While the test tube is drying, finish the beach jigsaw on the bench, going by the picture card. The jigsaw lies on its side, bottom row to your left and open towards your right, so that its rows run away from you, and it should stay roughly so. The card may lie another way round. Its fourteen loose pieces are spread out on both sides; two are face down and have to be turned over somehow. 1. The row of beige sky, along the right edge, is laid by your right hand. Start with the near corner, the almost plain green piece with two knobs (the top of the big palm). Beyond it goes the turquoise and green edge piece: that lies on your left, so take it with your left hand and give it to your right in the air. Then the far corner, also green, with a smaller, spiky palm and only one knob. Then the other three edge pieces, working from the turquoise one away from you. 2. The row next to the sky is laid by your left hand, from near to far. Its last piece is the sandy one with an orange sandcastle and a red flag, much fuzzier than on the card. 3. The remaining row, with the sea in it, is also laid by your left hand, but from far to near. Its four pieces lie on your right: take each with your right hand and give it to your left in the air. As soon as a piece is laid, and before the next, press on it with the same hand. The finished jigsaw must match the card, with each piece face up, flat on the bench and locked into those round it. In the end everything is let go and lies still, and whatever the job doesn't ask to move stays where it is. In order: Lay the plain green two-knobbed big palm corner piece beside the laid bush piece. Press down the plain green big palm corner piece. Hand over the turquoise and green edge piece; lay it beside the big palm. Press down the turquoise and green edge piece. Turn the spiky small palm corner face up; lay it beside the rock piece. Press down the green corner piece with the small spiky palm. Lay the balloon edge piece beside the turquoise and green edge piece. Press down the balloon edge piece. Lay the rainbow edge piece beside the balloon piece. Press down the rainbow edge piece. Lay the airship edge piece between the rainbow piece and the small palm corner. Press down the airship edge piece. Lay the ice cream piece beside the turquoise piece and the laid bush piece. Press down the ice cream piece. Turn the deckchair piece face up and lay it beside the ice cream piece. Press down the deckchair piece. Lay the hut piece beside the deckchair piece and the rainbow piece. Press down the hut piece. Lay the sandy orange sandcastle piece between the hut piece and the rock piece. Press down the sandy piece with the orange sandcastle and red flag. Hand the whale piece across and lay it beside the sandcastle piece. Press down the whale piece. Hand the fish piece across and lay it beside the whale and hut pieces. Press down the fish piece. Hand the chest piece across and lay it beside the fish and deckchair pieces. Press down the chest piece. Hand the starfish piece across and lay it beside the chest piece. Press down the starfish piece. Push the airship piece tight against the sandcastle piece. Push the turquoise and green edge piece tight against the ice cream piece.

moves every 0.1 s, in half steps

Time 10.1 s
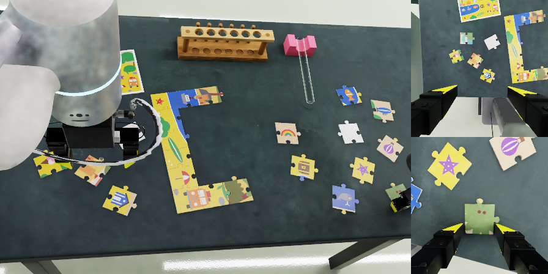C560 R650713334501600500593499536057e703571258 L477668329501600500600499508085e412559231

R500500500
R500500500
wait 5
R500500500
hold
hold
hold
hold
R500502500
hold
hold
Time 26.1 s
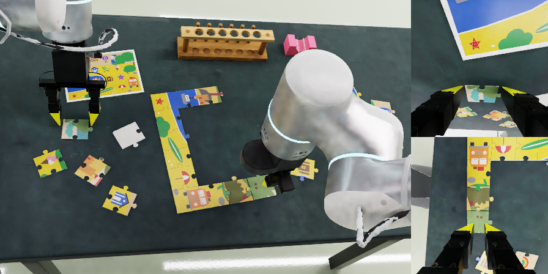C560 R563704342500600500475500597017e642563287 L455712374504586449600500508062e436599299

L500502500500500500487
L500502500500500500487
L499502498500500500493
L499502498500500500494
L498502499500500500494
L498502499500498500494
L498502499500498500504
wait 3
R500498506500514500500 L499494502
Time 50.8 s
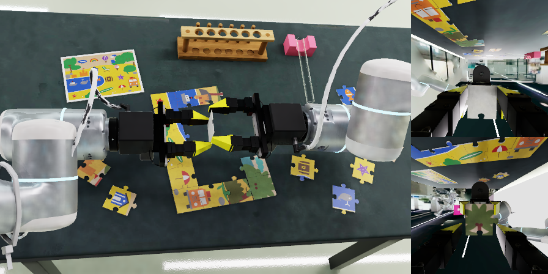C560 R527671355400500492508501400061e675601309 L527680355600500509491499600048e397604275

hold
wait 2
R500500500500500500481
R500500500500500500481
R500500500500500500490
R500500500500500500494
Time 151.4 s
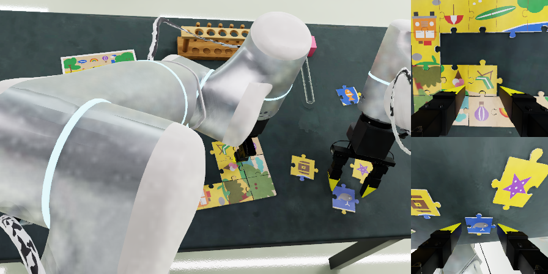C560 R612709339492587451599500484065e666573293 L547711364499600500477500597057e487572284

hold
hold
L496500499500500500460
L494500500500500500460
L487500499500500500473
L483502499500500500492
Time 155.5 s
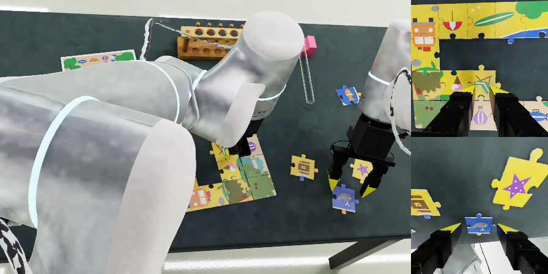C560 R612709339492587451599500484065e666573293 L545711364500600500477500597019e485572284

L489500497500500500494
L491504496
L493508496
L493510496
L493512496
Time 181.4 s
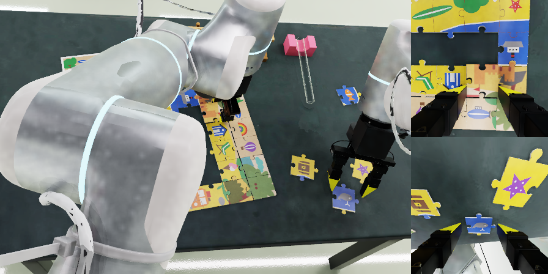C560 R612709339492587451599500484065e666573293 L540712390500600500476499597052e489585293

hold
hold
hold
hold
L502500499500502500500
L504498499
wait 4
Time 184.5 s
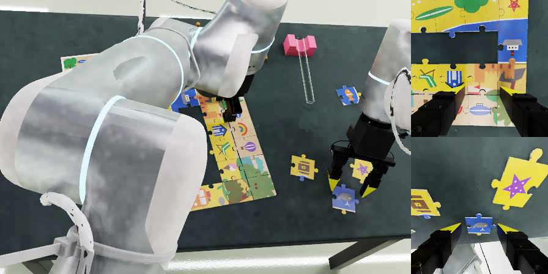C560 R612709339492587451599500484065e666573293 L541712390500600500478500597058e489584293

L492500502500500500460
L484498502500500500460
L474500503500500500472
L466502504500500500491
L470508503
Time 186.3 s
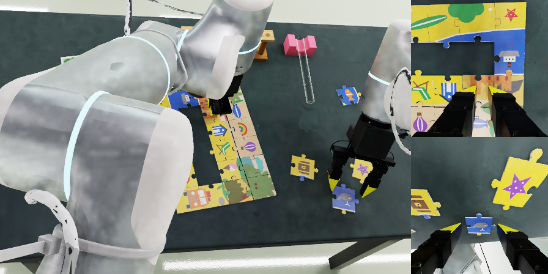C560 R612709339492587451599500484065e666573293 L536713390500600501478499597017e486584294

L497506497
L497506497
L497506497
L497506497
R498506501500500500493 L498498501
R498512501501500502493 L501492504
R498512501500500500495 L502490506
R501510498 L502486508
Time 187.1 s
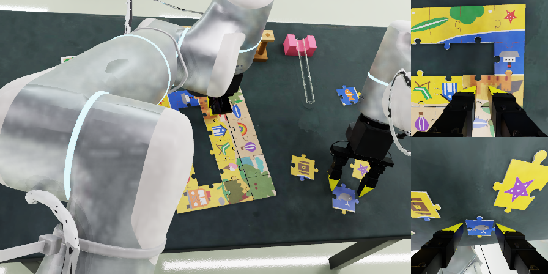C560 R612710340492587451599500484058e665573293 L536712390500600499478500597017e486584294

R499508498 L502482506
R500506500 L501480504
R502506499 L504478505
R502506499 L502476506
R500504500 L502480506
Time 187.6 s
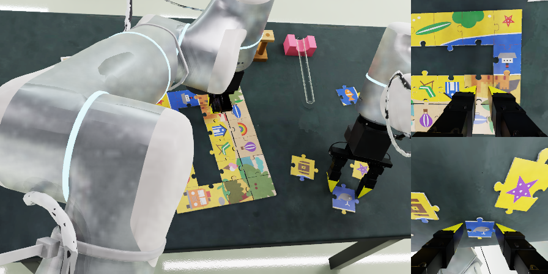C560 R612711340492587451599500484058e665574294 L536710390499600499478501598017e486583293

L502482506
L504482505
L504482505
R502502499 L504480505
L502480506
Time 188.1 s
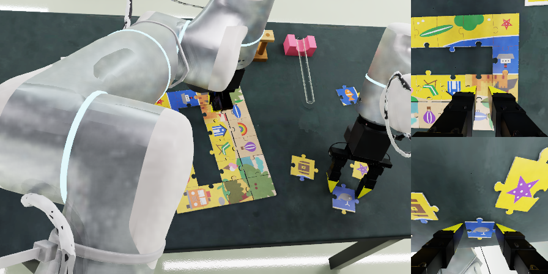C560 R612711340492587451599500484058e665574294 L536708390499600499478501598017e486582292

R500502500 L502480506
L504480505
L504480505
L504480505
R500502500 L502480506
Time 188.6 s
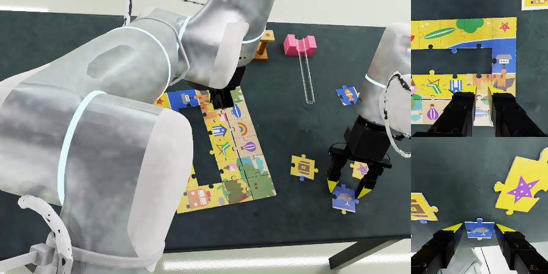C560 R612712340492587451599500484058e665574294 L535706390499600499478501598017e486581292

L502480506
L504484505
L504488505
L504490505
L504490505
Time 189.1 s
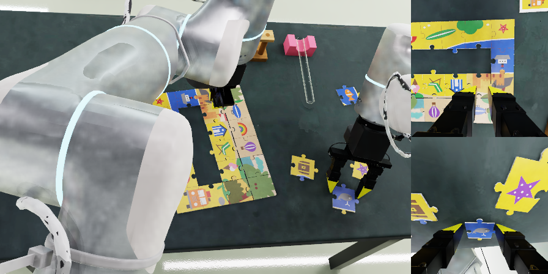C560 R612712340492587451599500484058e665574294 L536705390500600499478500598017e486580291

L503492503
L501494504
hold
hold
hold
hold
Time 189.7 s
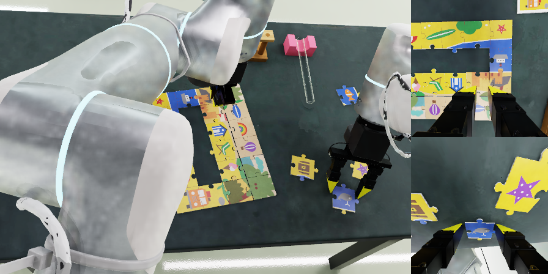C560 R612712340492587451599500484058e665574294 L536704391500600500478500598017e486580291

R500500500500500500488
R500500500500500500488
R500500500500500500493
R500500500500500500494
R500500500500500500494
R500500500500500500494
R500500500500500500504
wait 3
R499492504 L512496484
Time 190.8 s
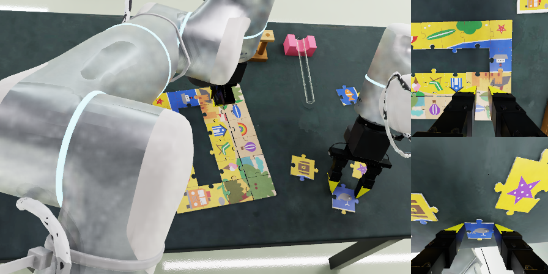C560 R612712340492587451599500484052e665574294 L536704391500600500478500597017e486579290

R498484509 L525492470500502500500
R496472509 L556480436500508500500
R496464507 L580470410500512500500
R489466512506514500500 L600462390500514500540
R482474516510528497500 L604460385502514499540
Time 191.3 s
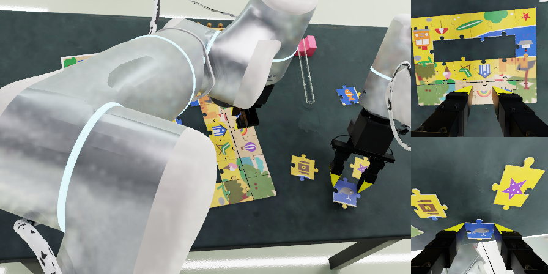C560 R611707342490588453597499477052e666572291 L550700373500600500483500599040e490572283

R471472521511554495500 L603460387502514499539
R460466526515578494500 L601464390500514500520
R459466531512588499500 L596474422500512500508
R455468525507590504500 L589484449502510499500
R455476525500592508500 L574498477
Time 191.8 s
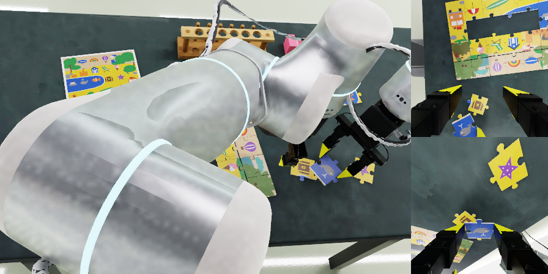C560 R600700352465591479552501415052e671566283 L571693355500600500491500600069e497566274

R452480522496588514500 L562508491
R450488514494566514500 L541510497
R445492505493546512500 L524508497
R450496500496524507500 L512506497
R458498491 L508502498
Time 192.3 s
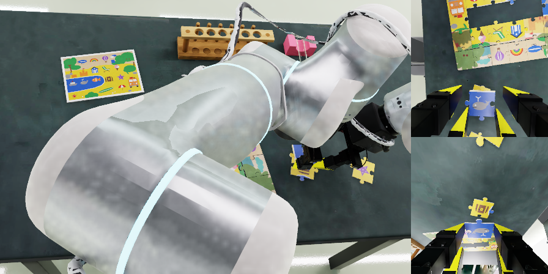C560 R589698356450586496507500400052e668564281 L578694355500600500492500600069e502569274

R476498495 L505502496
R489498497 L503502497
R494496500 L503502497
R496496501 L503502497
R496496501 L503502497
R496496501 L503502497
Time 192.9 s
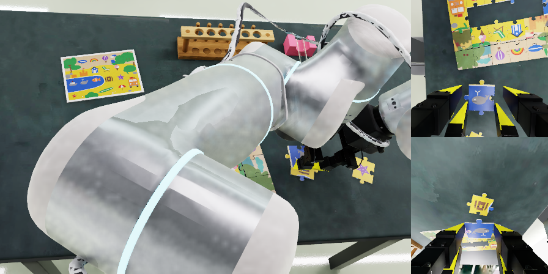C560 R587698355450586496507500400052e666564282 L578694355500600500492500600069e502569274

R498498499
hold
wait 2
L500508500500500500495
L502514501498498501495
L502518499
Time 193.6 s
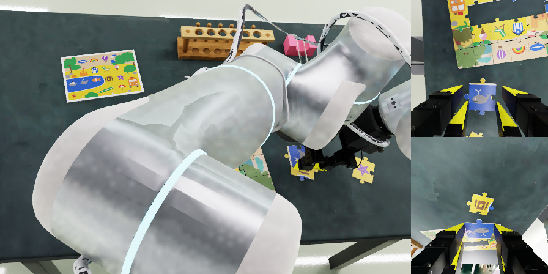C560 R586698355450586496507500400052e666564282 L579695355500600500491500600065e503569274

L501518502
L499514502
L498512501
L498512501
L498512501
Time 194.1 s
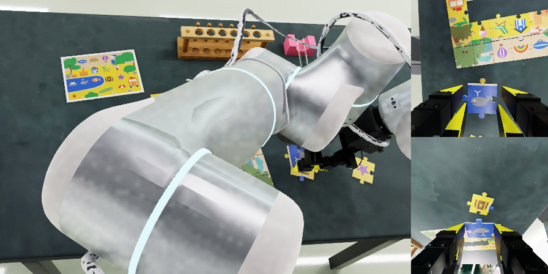C560 R586698355450586496507500400052e666564282 L579698355500600500491500600065e504571275

L496512501
L496512499
L498508501
L498506499
L498504501
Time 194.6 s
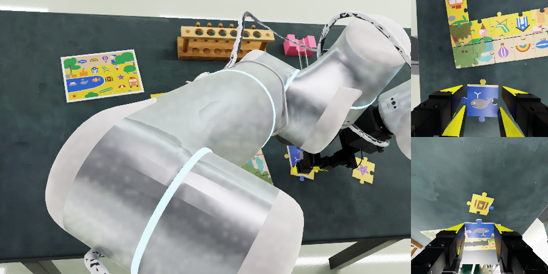C560 R586698355450586496507500400052e666564282 L579699355500600500491500600065e504571276

L496502501
L496502501
L496502501
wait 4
L500500500500500500481
L500500500500500500481
L500500500500500500490
L500500500500500500494
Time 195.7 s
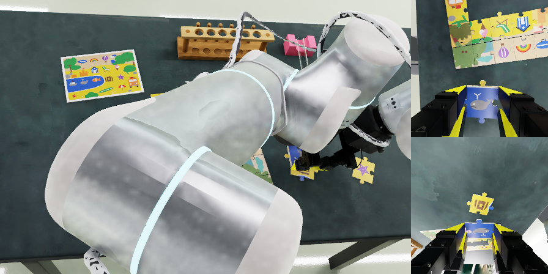C560 R586698355450586496507500400052e666564282 L579700355500600500491500600052e504572276

L500500500500500500494
L500500500500500500494
L500500500500500500504
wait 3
R500500500500500500516
R500500500500500500516
R500500500500500500510
hold
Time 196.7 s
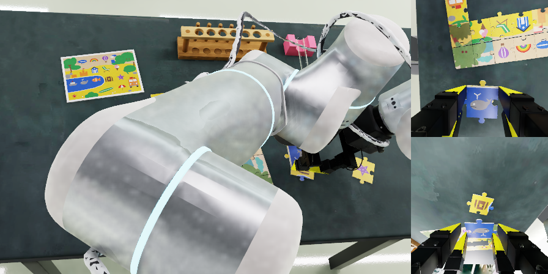C560 R586698355450586496507500400066e667564281 L579700355500600500491500600052e504572276

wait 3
R513496502 L498500501500502500500
R526494503
R557492523 L486500508499522498500
R578492540502498499500 L473502514499544498500
R590498582502496499500 L449502525499566498500
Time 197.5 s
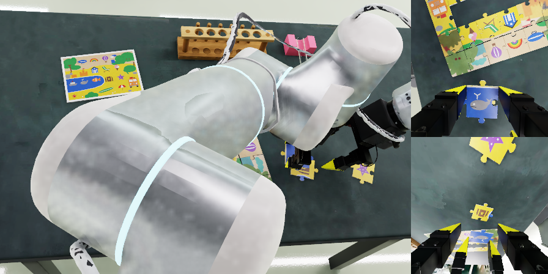C560 R596697359450587493512499401066e671565281 L576700356499600500518500598052e500572279

R592506611500496500500 L435502533499584498500
R595512635502496499500 L428500537499588498500
R592518638502494499500 L426500540499588496500
R590520639502494499500 L427498542499588496500
R590522639501494498500 L427500544499590496500
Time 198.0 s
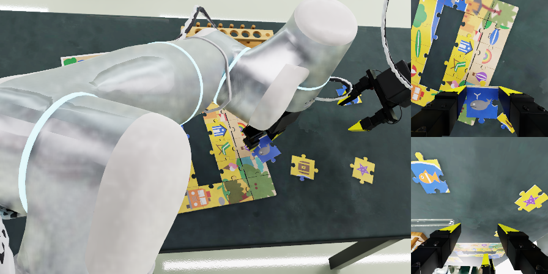C560 R616699387451586489521499402066e672576293 L559702364499600500588501547052e483574287

R586536631501494498500 L427500544499590496500
R581548629502494499500 L427500542499588496500
R564554598502496499500 L425500542499588498500
R549554575501498498500 L425500542499590498500
R523536537 L427502542499590496500
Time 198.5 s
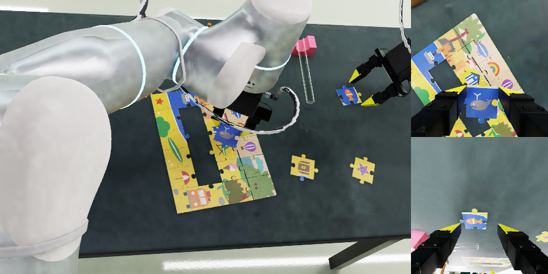C560 R631707410452587487527500404066e668593308 L542702372499600500591500458052e467579292

R507518517 L427504542499588496500
R501506502 L425518542501588498500
L426528540501588498500
L438532530499570498500
L449530525498552499500
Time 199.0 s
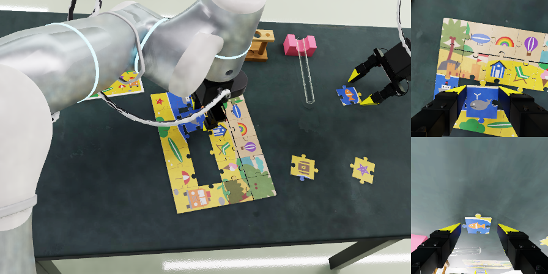C560 R632709411452587487527500404066e667596309 L526708381500600500534500406052e455585296

L470518517499528498500
L486508510500508500500
L495502504
hold
hold
